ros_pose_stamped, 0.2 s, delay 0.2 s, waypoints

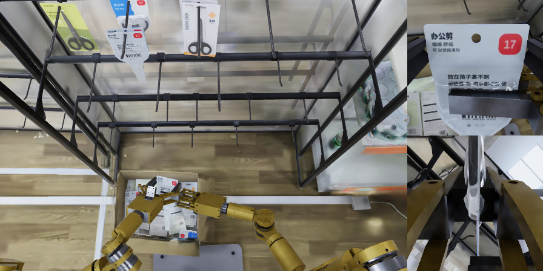R 332 96 596, 31 93 -20, -61 36 71, 7. L 367 81 628, 62 -35 -71, -30 -93 20, 83. Camera 68 -50 1909, 35 -1 -94, -5 -100 -1
right_pose: {position: {x: 0.3323, y: 0.0958, z: 0.5964}, orientation: {x: -0.169, y: 0.756, z: 0.542, w: 0.327}}
right_gripper: {position: 0.0071}
left_pose: {position: {x: 0.3669, y: 0.0808, z: 0.6276}, orientation: {x: 0.918, y: -0.106, z: 0.352, w: 0.148}}
left_gripper: {position: 0.0833}

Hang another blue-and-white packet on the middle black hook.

right_pose: {position: {x: 0.3323, y: 0.0958, z: 0.5964}, orientation: {x: -0.170, y: 0.753, z: 0.545, w: 0.328}}
right_gripper: {position: 0.0455}
left_pose: {position: {x: 0.3669, y: 0.0808, z: 0.6276}, orientation: {x: 0.918, y: -0.107, z: 0.352, w: 0.146}}
left_gripper: {position: 0.0708}
